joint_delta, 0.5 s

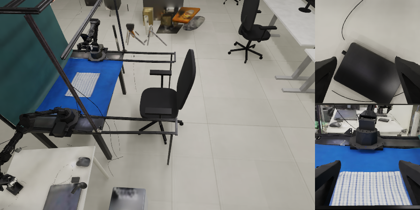R joints 0 -55 70 -1 -15 -1, -1 -183 290, 1 100 0, 100 -1 6, 66. L joints 163 46 -34 12 52 -27, 157 1085 56, -2 44 -90, 100 8 1, 66. Camera -878 1291 1326, 4 -62 -78, -100 -7 0

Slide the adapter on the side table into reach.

L507553449494511517500
